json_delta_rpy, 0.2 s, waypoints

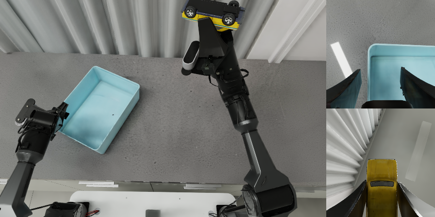R 325 -112 561, 18 45 87, -94 33 3, 41. L 286 354 135, 35 35 -87, 89 -42 18, 54. Camera 9 -37 805, 46 0 -89, 2 -100 1

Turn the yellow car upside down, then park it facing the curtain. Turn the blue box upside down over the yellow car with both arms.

{"right": {"position": {"x": 20.2, "y": 12.4, "z": -20.2}, "rotation": {"roll": 1.0, "pitch": 14.5, "yaw": 6.4}, "grip": 0.00}, "left": {"position": {"x": -2.8, "y": 13.2, "z": -24.4}, "rotation": {"roll": -1.5, "pitch": 6.1, "yaw": -0.3}}}
